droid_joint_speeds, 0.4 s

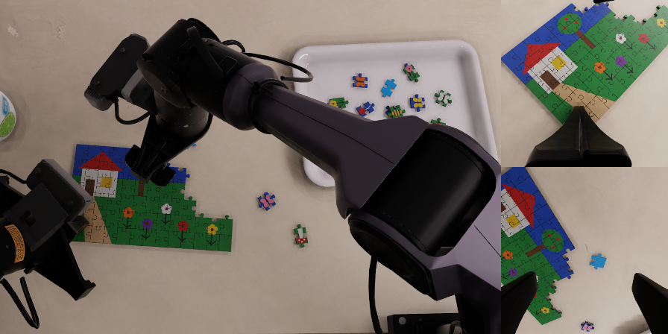R joints 52 124 -86 3 59 -10, 253 18 56, -1 0 -100, 85 -52 0, 99. L joints -50 84 -7 0 -13 0, 148 138 15, 33 -40 -85, -74 -67 3, 0. Camera -6 4 836, 28 -9 -96, 2 -100 9

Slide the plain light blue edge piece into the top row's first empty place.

[-0.05, 0.05, 0.06, 0.00, -0.11, 0.23, 0.72, -0.02, 0.00, 0.00, -0.11, 0.00, 0.09, 1.00]
